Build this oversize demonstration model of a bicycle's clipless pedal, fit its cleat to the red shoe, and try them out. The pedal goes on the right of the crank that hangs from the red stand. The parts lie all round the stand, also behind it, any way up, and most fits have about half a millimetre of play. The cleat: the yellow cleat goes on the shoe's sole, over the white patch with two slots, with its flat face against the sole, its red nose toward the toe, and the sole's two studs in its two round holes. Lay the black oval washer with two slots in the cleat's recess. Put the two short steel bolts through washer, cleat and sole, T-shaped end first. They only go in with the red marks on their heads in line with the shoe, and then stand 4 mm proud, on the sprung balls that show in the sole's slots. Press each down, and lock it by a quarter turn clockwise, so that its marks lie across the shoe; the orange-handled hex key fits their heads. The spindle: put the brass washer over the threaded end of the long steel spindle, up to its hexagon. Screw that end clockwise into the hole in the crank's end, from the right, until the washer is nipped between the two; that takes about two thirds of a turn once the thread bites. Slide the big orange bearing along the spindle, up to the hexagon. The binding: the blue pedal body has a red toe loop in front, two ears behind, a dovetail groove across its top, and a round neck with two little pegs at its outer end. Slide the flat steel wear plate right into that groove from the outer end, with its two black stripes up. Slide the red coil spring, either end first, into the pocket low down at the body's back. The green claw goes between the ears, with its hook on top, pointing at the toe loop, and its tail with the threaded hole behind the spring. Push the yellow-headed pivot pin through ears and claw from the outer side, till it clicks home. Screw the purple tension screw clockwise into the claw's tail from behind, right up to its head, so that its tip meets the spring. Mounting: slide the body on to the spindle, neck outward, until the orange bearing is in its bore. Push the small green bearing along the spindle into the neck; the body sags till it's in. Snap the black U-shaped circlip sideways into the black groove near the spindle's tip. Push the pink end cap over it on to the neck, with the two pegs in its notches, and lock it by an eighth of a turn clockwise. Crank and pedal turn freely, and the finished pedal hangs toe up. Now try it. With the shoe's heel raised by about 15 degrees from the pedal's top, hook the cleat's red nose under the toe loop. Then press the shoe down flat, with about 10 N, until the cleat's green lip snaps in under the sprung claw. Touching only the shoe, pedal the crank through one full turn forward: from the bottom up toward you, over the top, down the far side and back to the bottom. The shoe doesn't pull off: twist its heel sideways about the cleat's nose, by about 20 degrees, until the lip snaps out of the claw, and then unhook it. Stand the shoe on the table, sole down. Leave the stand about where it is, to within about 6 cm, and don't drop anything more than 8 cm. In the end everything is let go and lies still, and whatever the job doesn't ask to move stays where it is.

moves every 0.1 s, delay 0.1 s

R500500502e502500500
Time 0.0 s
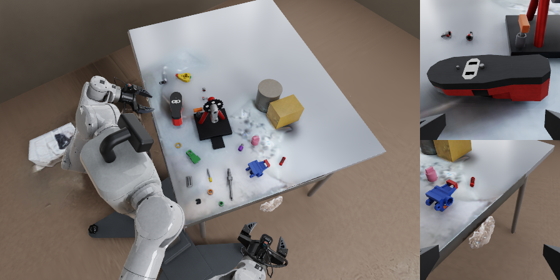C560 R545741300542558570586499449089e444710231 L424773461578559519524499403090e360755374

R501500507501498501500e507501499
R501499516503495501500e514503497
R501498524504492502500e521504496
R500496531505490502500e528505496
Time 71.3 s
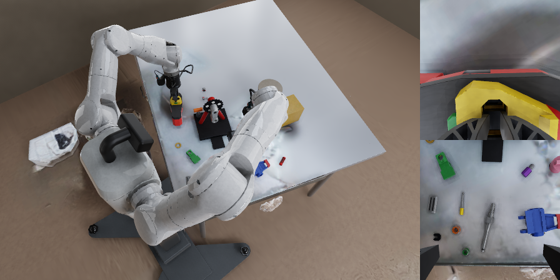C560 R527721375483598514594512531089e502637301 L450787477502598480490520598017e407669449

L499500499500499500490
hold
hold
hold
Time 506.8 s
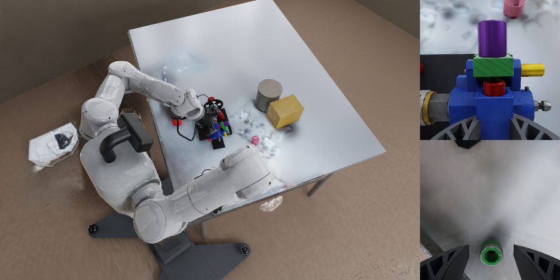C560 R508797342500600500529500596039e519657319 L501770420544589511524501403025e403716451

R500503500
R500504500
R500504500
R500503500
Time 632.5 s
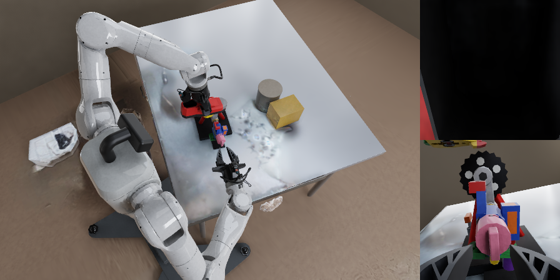C560 R511775398477500597596517523033e492753267 L490739426513599504466501594064e410641428

L506505495500502504490
L506504495500502503490
L505504496500502502490
L504504497499502502490
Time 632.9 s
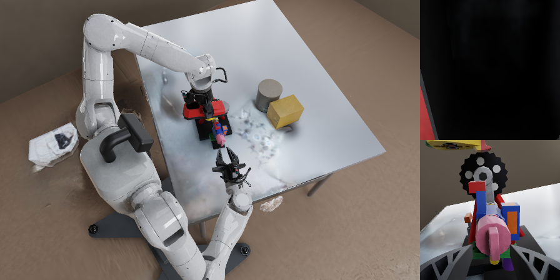C560 R511775398477500597596517523033e492753267 L492740424509600502469500595064e415641427

L504504498499502502490
L504503498500501502490
L503503498500501502490e510499494
L503503498500501502490
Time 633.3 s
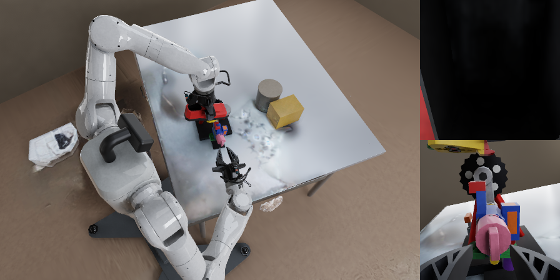C560 R511775398477500597596517523033e492753267 L494742422506600501472501596064e418642427

L502503501
L501502501500501501490
L501502500500501502490
L503502499
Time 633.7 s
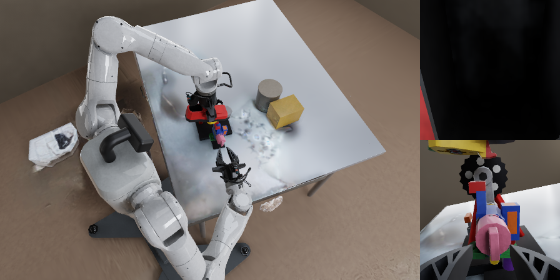C560 R511775398477500597596517523033e492753267 L495743421504600500474501596064e421642425

L503502499500501501490
L502502499
L502502499500501501490
L503501499
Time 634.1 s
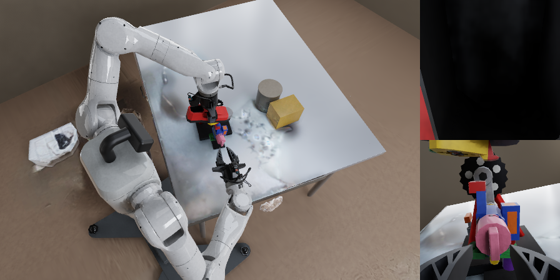C560 R511775398477500597596517523033e492753267 L495743420503600500475501597064e423642425

L503501499500501502490
L502502499
L503502499
L502501500
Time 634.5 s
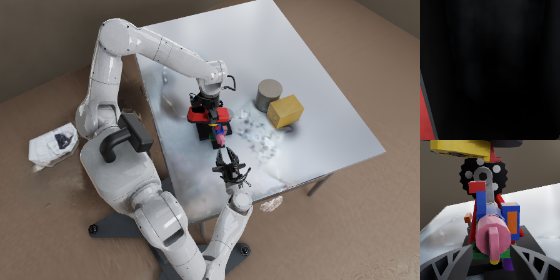C560 R511775398477500597596517523033e492753267 L496744419500600500476500597064e425643425

hold
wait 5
R500500503
R499500506
R499500508
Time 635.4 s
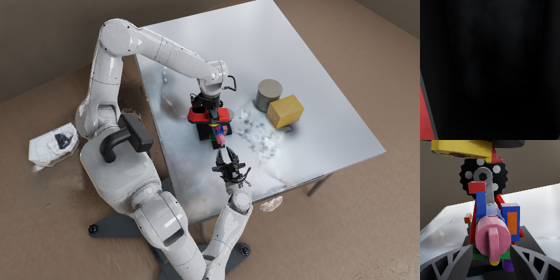C560 R511775398477500597596517523033e492753267 L497744419501600500476500597064e426643424

R500500506500500499500
R500500505
R500501505
R499501506
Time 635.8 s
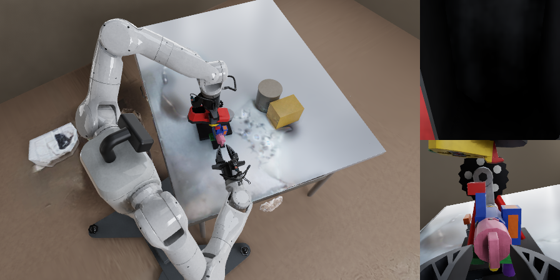C560 R510775400476500597596516523033e492754269 L497744419501600500476500597064e426643424

R499501505
R500500504
R500500504
R500500504
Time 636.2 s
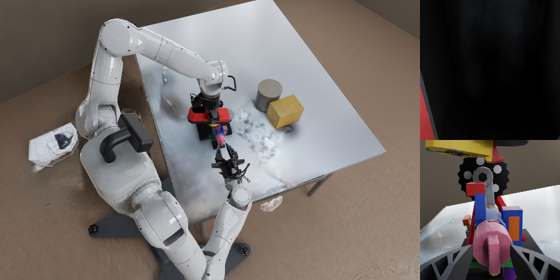C560 R510775403476500597596516523033e492755271 L497744419501600500476500597064e426643424

R500501504
R500501504
R500501504
R500501503500500499500
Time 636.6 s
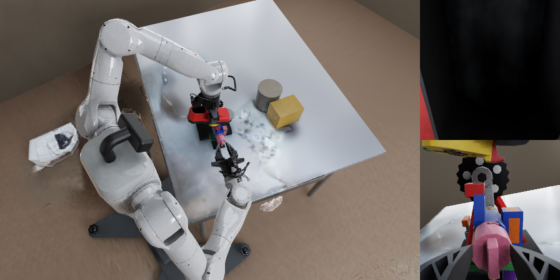C560 R510775404476500597596516523033e492756272 L497744419501600500476500597064e426643424

R500501502
R500500503
R500500503
R499500503
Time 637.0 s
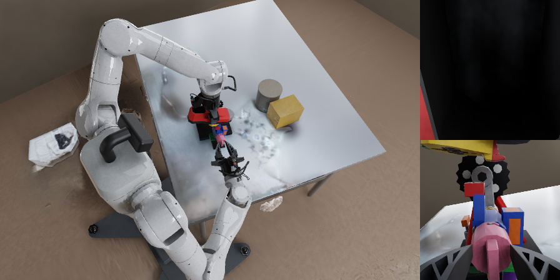C560 R509775405476500597596515523033e492756272 L497744419501600500476500597064e426643424

R499501504
R500500503
hold
hold
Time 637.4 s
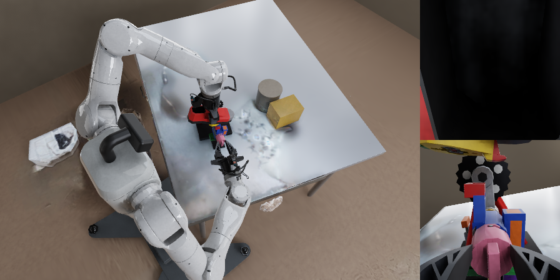C560 R509775406476500597596515524033e492756273 L497744419501600500476500597064e426643424

R501501500500500500467
R501501500500500500467
R500500500500500500482
R499499500500500500492
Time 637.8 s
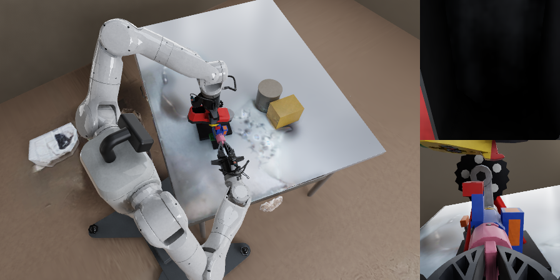C560 R509775406476500597596515523009e492756274 L497744419501600500476500597064e426643424

R499499500500500500492
R499500500500500500492
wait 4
R500500500496500516492
R500500500493500532492
R500499500492500536492
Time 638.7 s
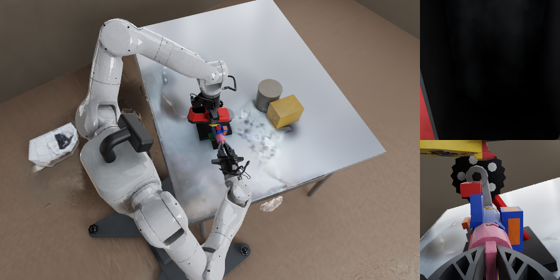C560 R509775406476500597592532522009e492757274 L497744419501600500476500597064e426643424

R500499500492500536492
R501499500492500536492
R501499501492500536492e498502503
R502499501492501536492e498502503 L500504500
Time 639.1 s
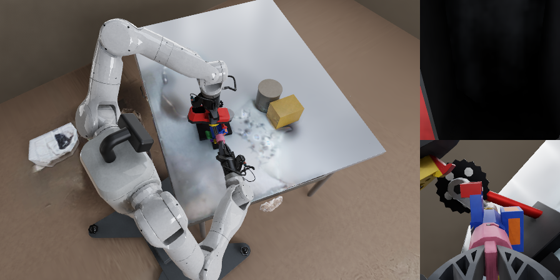C560 R509775406476500597561578515009e489759275 L497744419501600500476500597064e426643425

R501500500491500535492 L500508500
R501499500494500528492 L499511500
R501499500496500519492 L499511499
R501500501497500515492 L500511499
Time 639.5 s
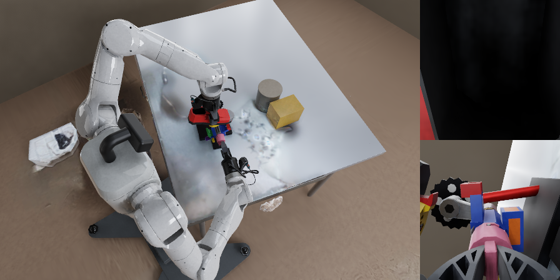C560 R509775406476500597520598505009e487760277 L497747420501600500476500597064e427644425

R501499501497501514492 L500510499
R501499500497501513492e505497497 L499509499
R500500500499500507492e510494495 L499505498
L500505498
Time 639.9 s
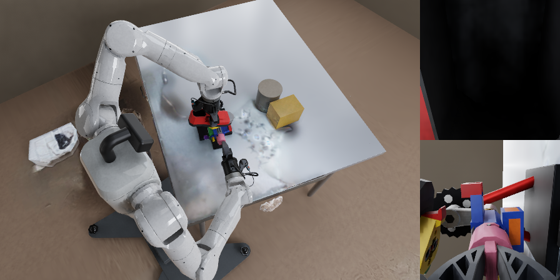C560 R509775406477500597501600500009e487760277 L497751420501600500476500597064e428646426

L500506499
L500506499
L500505499e505499496
Re507496497 L500505499e505498495
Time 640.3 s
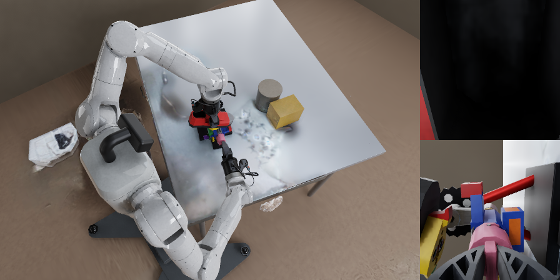C560 R509775406476500597500600501009e488759276 L497753420501600500476501597064e429647427

Re508495497 L500504501
L500503500
L499504500
L499504499
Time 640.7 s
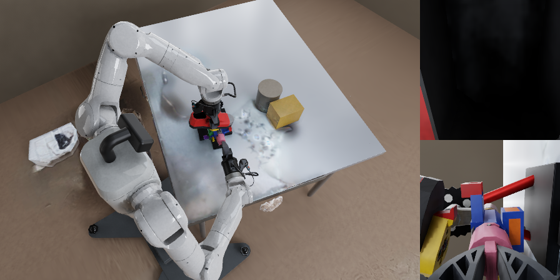C560 R509775406476500597500600501009e490758276 L498754420501600500476500597064e430646426

L499504499
L500504499
L499504500
L499504500
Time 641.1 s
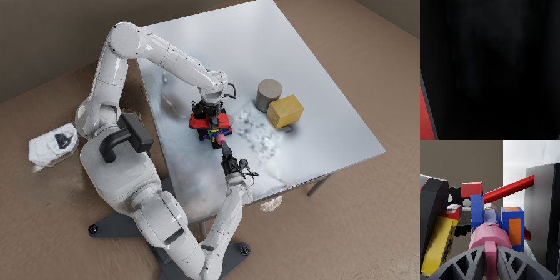C560 R509775406476500597500600501009e490758276 L498756420501600500476500597064e430647426

Re506496498 L500504499
Re506496497 L500504499e504499495
L499504499e504498495
L500502501
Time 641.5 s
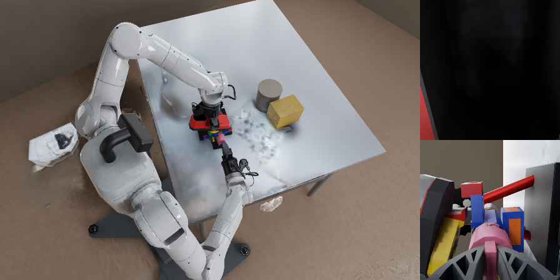C560 R509775406476500597500600501009e492757275 L497758419501600499476501597064e431647426

hold
hold
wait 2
L501501501
L501502501501501500490
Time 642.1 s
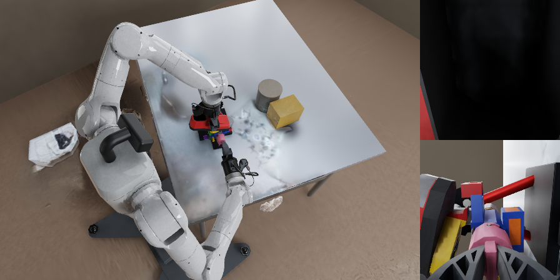C560 R509775406476500597500600501009e492757275 L498758419501600500476500597064e432647425

L502503500
L502504499502501500490
L502503499
L501502499
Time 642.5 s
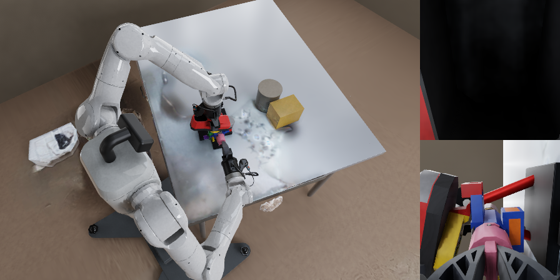C560 R509775406476500597500600501009e492757275 L499759420501600502477498597064e433647425

L501503499501500500490
L502503500502500499490e504497493
L502503499
L500501501502501500490
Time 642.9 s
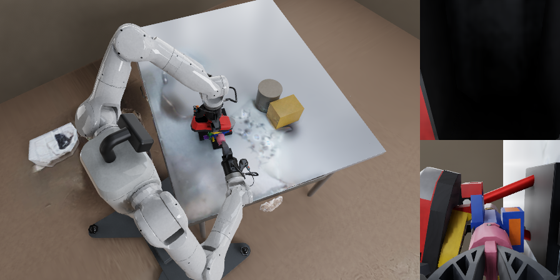C560 R509775406476500597500600501009e492757275 L499760420502600503477497597064e434647423

L502500501
L503500501
L502500501
L501501500
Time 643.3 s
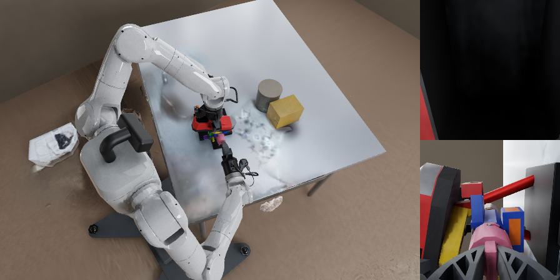C560 R509775406476500597500600501009e492757275 L500760420502600505477496597064e435647422

L502501500
L502500500
L502500500
L503500500
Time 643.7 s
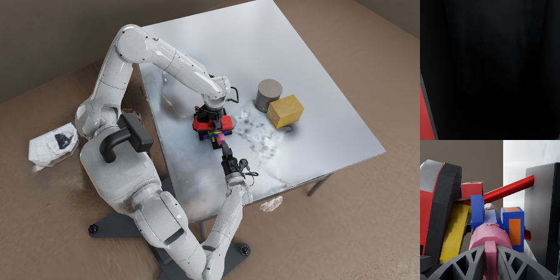C560 R509775406476500597500600501009e492757275 L501761421502600505477496597064e436647422

L503500499e504498494
L503500499e504498494
L502500502
L502500502
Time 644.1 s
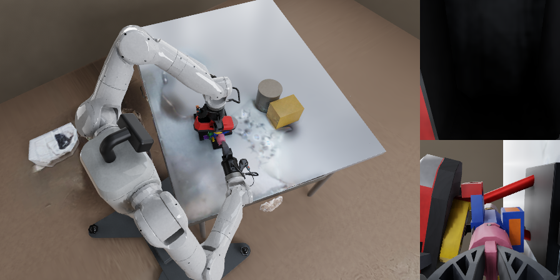C560 R509775406476500597500600501009e492757275 L502761420502600505478496597064e437647421

hold
hold
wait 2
L499501500500500498490
L498502500501500496490
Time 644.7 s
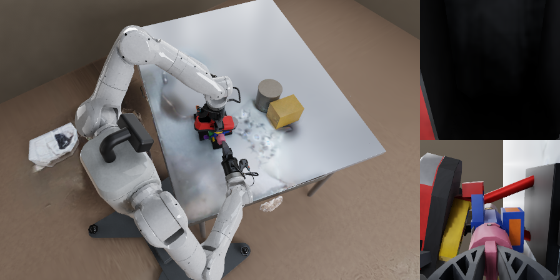C560 R509775406476500597500600501009e492757275 L503761421502600505478496597064e437647421

L498501500501500495490
L498501499501500495490
L498501499501500495490
L498501500501500496490
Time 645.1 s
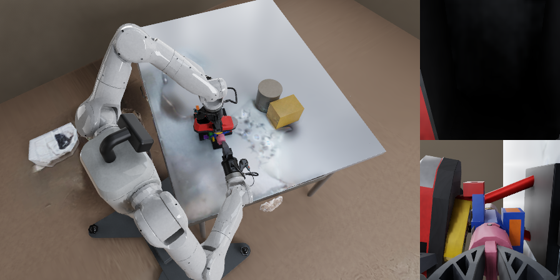C560 R509775406476500597500600501009e492757275 L502762420509599506477496597064e435646422

L498501500501500496490
L498502500501500495490
L498502500500500495490
L498501499500500496490
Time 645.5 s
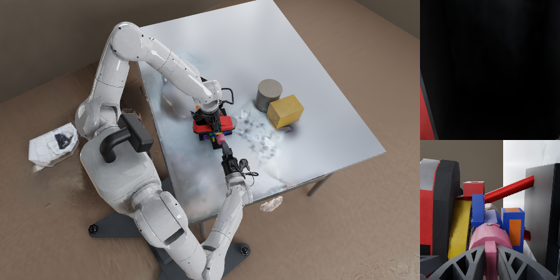C560 R509775406476500597500600501009e492757275 L502763420516598508477496597064e432646424

L498501499501500496490
L498502500501501495490
L498503500501501495490
L498503500501500495490
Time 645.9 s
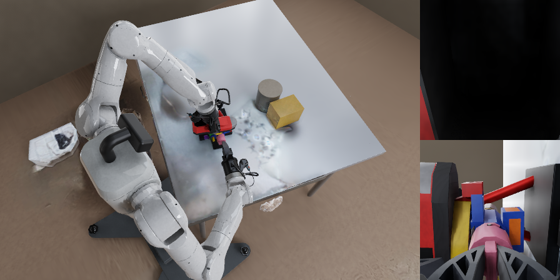C560 R509775406476500597500600501009e492757275 L501764420522597509478496597064e429646425

L497503499501500496490
L498502499
hold
L499502500
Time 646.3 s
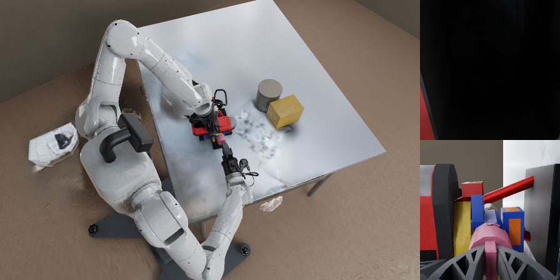C560 R509775406476500597500600500009e492757275 L501765420527596510478496597064e428646426

L499503500
L499503500
L499503500
L500500500
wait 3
R500499500500500500522
R500499500500500500522
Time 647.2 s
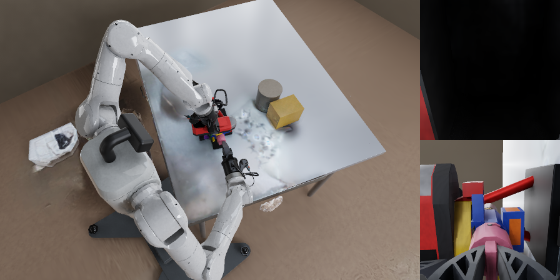C560 R509775406476500597500600500011e492757275 L501765420527596510478496597064e428646426

R500500500500500500516
hold
hold
hold
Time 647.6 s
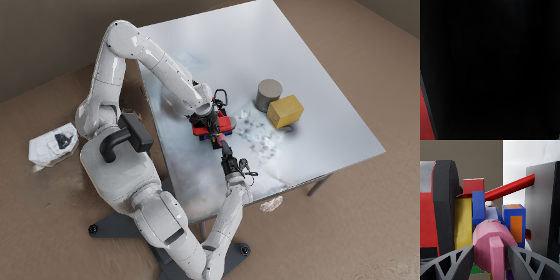C560 R509775406476500597500600500029e492757275 L501765420527596510478496597064e428646426

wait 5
R502500495
R503500490
R503499487
R503499487
R502499487
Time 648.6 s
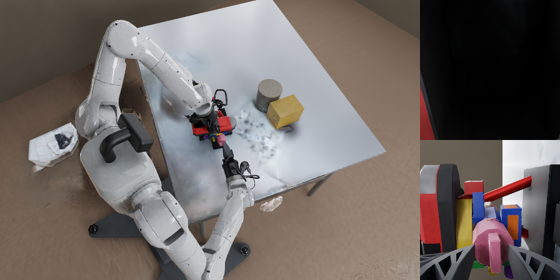C560 R510775403476500597501600500029e492756272 L501765420527596510478496597064e428646426

R502499488
R501499490
R501499494e506493493
R500500494e506493493
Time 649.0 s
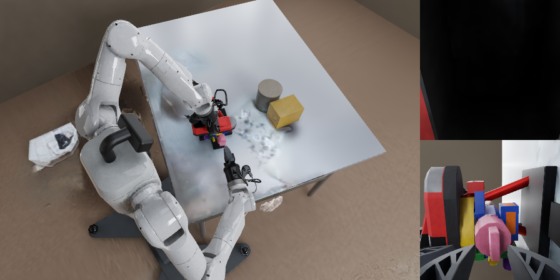C560 R512775398476500597500600500029e492754269 L501765420527596510478496597064e428646426

R500500493
R501499493
R501499493
R501499494
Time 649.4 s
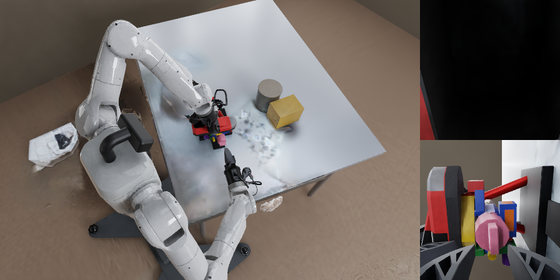C560 R512775396476500597501600500029e494752267 L501765420527596510478496597064e428646426

R500499494
R500499495
R500499495
R499499496
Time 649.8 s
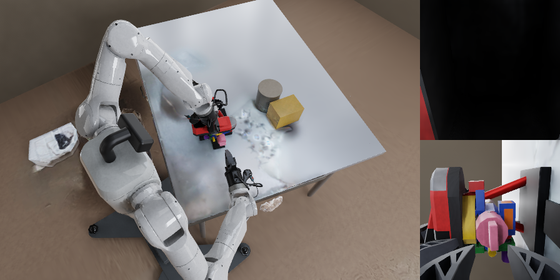C560 R513775393476500597501600500029e494751265 L501765420527596510478496597064e428646426

R499499496
R500499496e504495496
R500499497e505495496
R500499498
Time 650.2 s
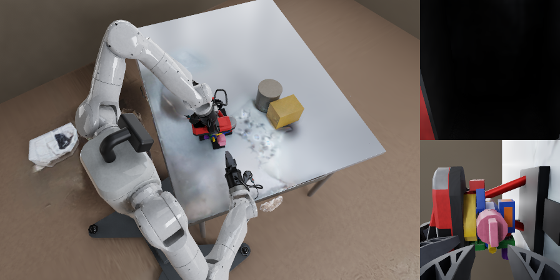C560 R513775392476500597500600500029e494750264 L501765420527596510478496597064e428646426

R500499497
R500499497
R500499497
R500499497
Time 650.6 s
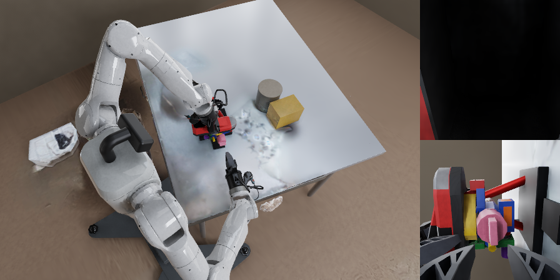C560 R513775391476500597500600500029e495749263 L501765420527596510478496597064e428646426

R500499496
R499499496
R499499497
hold
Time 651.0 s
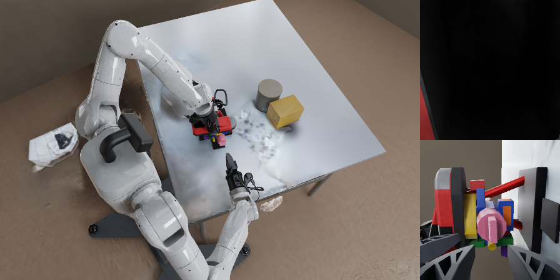C560 R514775389476500597501600500029e495748262 L501765420527596510478496597064e428646426

hold
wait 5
L498499500
L497498499
L493497498
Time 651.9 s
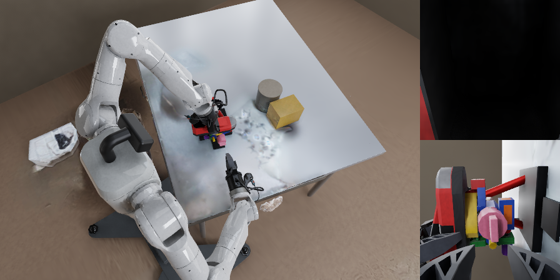C560 R513775389476500597500600500029e495748262 L501765420527596510478496597064e428646426

L491496498
L490494498
L490492498
L490490497
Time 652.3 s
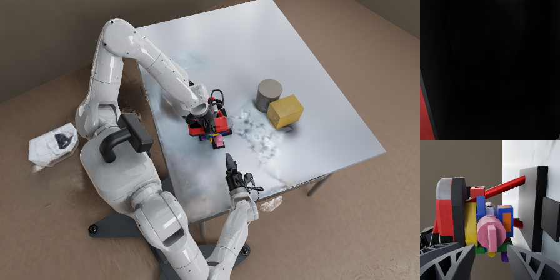C560 R513775389476500597500600500029e495748262 L497764419526596510478496597064e425644426

L490489497
L490487498
L491486498
L492483498
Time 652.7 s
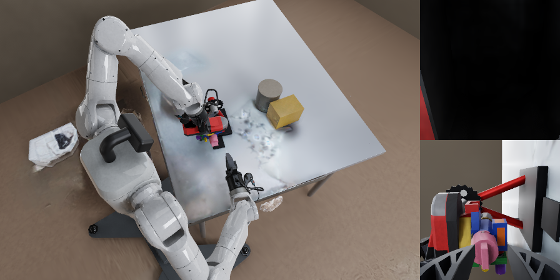C560 R513775389476500597500600500029e495748262 L491761418525596510478496597064e419642426

L493482498
L495480498
L496479499
L499478499
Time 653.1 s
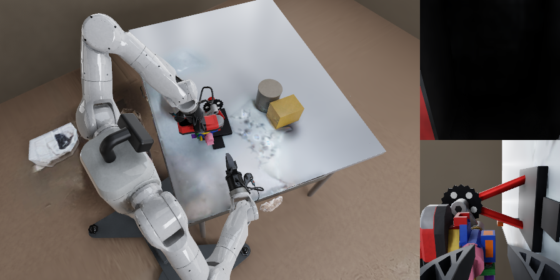C560 R513775389476500597500600500029e495748262 L486756417525596510478496597064e413639425

L500478500
L503477500
L504476501
L507476501501500497490
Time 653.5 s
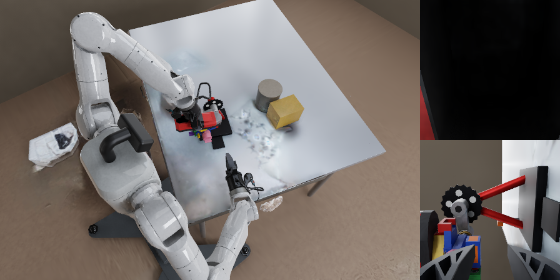C560 R513775389476500597500600500029e495748262 L484750416524597509478496597064e407636423

L509475502501500497490
L512476502
L514476503501501497490
L515478503
